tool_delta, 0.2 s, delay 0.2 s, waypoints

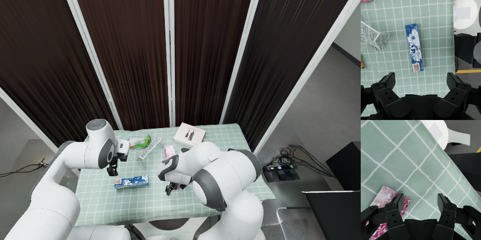R -36 1105 387, -25 92 -29, -62 -38 -69, 56. L -302 835 414, -1 100 0, -1 0 -100, 85. Camera 1136, 1 76 65, 100 -1 0

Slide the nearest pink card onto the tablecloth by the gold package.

R507490507500500497501
